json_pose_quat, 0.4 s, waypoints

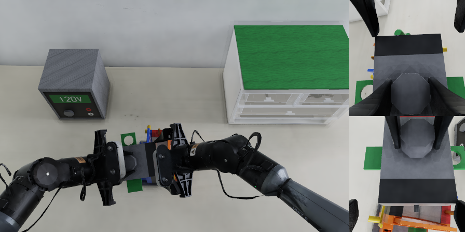R 252 35 217, 20 61 -77, 92 15 35, 99. L 247 118 225, 40 -59 -70, -91 -16 -39, 36. Camera 4 4 865, 51 0 -86, 1 -100 0
{"right": {"position": [0.252, 0.035, 0.217], "rotation": [0.114, -0.568, -0.749, -0.322], "gripper": 0.099}, "left": {"position": [0.247, 0.118, 0.225], "rotation": [0.077, 0.660, -0.644, 0.378], "gripper": 0.036}}

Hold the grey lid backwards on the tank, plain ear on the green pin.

{"right": {"position": [0.252, 0.036, 0.217], "rotation": [0.115, -0.568, -0.749, -0.322]}, "left": {"position": [0.239, 0.115, 0.221], "rotation": [0.093, 0.662, -0.647, 0.367], "gripper": 0.000}}
